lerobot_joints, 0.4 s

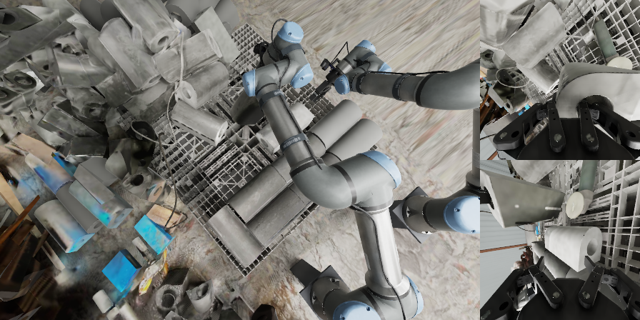R joints -99 -145 -85 -56 146 -20, 659 -272 186, -2 84 -55, 1 -55 -84, 87. L joints -106 -155 -33 -81 112 12, 833 -32 304, 13 36 -92, -46 -80 -38, 39. Camera 458 331 1204, 17 -14 -97, -61 -79 1
{"right_j1.pos": -99.4, "right_j2.pos": -145.2, "right_j3.pos": -84.7, "right_j4.pos": -56.2, "right_j5.pos": 145.8, "right_j6.pos": -20.0, "right_grip.pos": 99, "left_j1.pos": -106.4, "left_j2.pos": -154.8, "left_j3.pos": -33.0, "left_j4.pos": -80.6, "left_j5.pos": 112.5, "left_j6.pos": 12.0, "left_grip.pos": 44}

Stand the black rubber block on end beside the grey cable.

{"right_j1.pos": -99.4, "right_j2.pos": -145.2, "right_j3.pos": -84.7, "right_j4.pos": -56.2, "right_j5.pos": 145.8, "right_j6.pos": -20.0, "right_grip.pos": 100, "left_j1.pos": -106.6, "left_j2.pos": -157.3, "left_j3.pos": -29.2, "left_j4.pos": -81.3, "left_j5.pos": 112.0, "left_j6.pos": 12.1, "left_grip.pos": 8}
